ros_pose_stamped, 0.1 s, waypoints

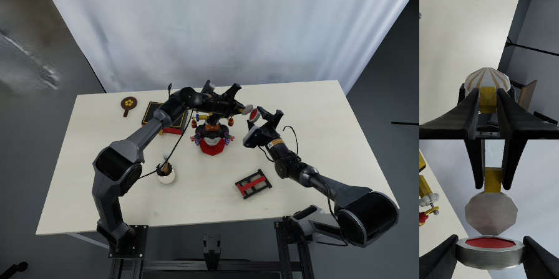R 340 -175 263, 95 28 -14, 27 -50 83, 56. L 354 -116 295, 25 -78 -57, 28 -51 82, 14. Camera -161 4 934, 53 -2 -85, -5 -100 -1
right_pose: {position: {x: 0.3397, y: -0.1752, z: 0.2625}, orientation: {x: 0.609, y: 0.448, z: 0.614, w: 0.226}}
right_gripper: {position: 0.0559}
left_pose: {position: {x: 0.3538, y: -0.1165, z: 0.2945}, orientation: {x: 0.867, y: 0.184, z: 0.048, w: 0.460}}
left_gripper: {position: 0.0140}

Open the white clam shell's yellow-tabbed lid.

right_pose: {position: {x: 0.3355, y: -0.1657, z: 0.2682}, orientation: {x: 0.595, y: 0.460, z: 0.621, w: 0.220}}
right_gripper: {position: 0.0430}
left_pose: {position: {x: 0.3963, y: -0.1064, z: 0.2852}, orientation: {x: 0.855, y: 0.217, z: 0.098, w: 0.460}}
left_gripper: {position: 0.0086}
